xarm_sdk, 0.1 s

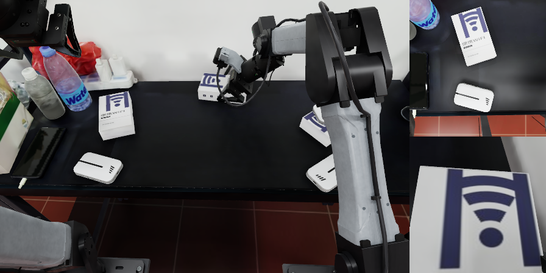R 520 -18 24, 21 68 -70, 98 -17 13, 88. L 272 278 302, 46 -1 -89, 1 -100 1, 98. Camera -94 -8 519, 65 6 -76, 4 -100 -4
right.set_servo_cartesian([520.3, -17.6, 24.0, 169.8, -44.8, 87.4])
right.set_gripper_position(764)
left.set_servo_cartesian([272.0, 277.8, 301.9, 179.1, -27.3, 0.9])
left.set_gripper_position(850)

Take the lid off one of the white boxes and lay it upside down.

right.set_servo_cartesian([507.4, -46.1, 37.1, 167.9, -45.3, 76.4])
right.set_gripper_position(713)
